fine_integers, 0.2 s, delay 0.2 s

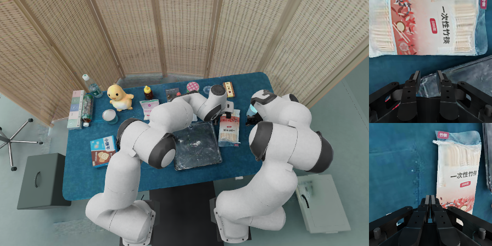R 472 -410 76, 5 37 -93, 15 91 37, 1. L 502 -213 78, -2 -10 -99, -98 18 0, 28. Camera 12 -8 1170, 40 -1 -91, -4 -100 -1
47169,-40988,7558,2498,30495,5923,111,50233,-21294,7772,19577,-23503,970,2764

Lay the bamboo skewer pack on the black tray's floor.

47334,-41019,7208,2833,30422,5915,18,50558,-22225,7244,19627,-23510,916,2819
